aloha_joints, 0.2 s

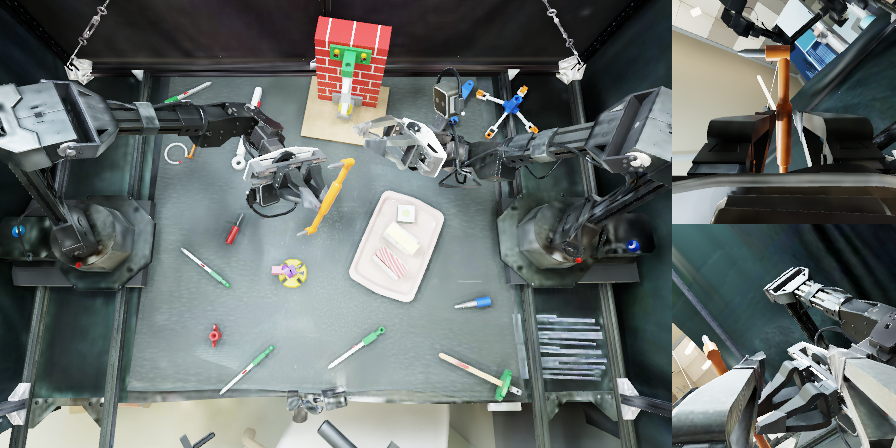R joints -31 7 54 -26 -93 56, 119 -65 290, 1 89 46, 74 30 -60, 39. L joints 29 20 22 -103 89 -84, 16 6 261, -79 -60 17, 41 -70 -59, 14. Camera -165 -10 877, 23 -1 -97, -1 -100 1
[0.512, 0.349, 0.384, -1.794, 1.561, -1.463, 0.22, -0.539, 0.124, 0.943, -0.446, -1.618, 0.977, 0.63]

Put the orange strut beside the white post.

[0.570, 0.360, 0.363, -1.856, 1.582, -1.552, 0.00, -0.537, 0.128, 0.942, -0.446, -1.621, 0.980, 0.65]
